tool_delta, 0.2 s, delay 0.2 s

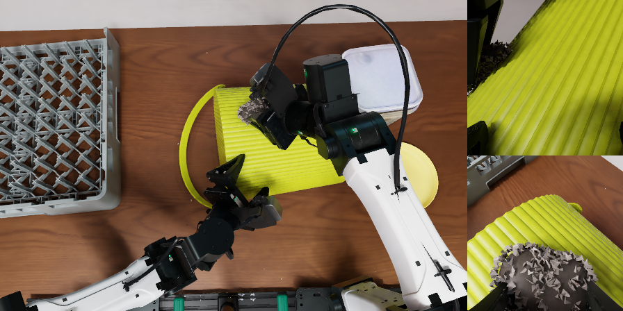R 49 620 295, -60 68 43, 61 4 79, 44. L 36 675 183, 51 24 83, 51 69 -52, 90. Camera 885, 0 95 32, 100 0 0

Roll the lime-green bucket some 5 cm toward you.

R511476518505499498493 L501502501499499500501
